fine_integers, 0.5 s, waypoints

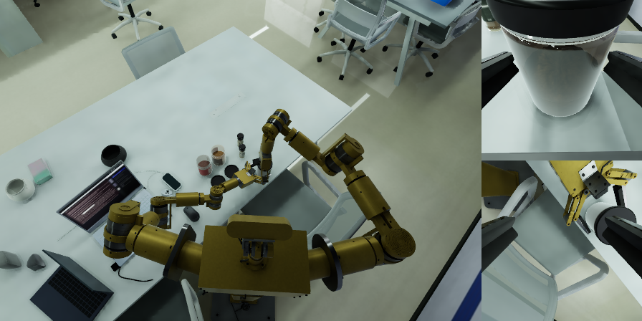R 404 -45 230, 0 0 -100, 99 11 0, 89. L 526 -70 54, 60 -65 -47, -73 -68 0, 89. Camera -179 43 1423, 48 2 -88, 5 -100 1
40422,-4458,22981,20973,23346,43,8931,52577,-7016,5385,21902,-9493,13131,8925

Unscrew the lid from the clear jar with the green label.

40419,-4458,22975,20976,23344,42,9064,53161,-7703,5058,21893,-9478,13173,4954
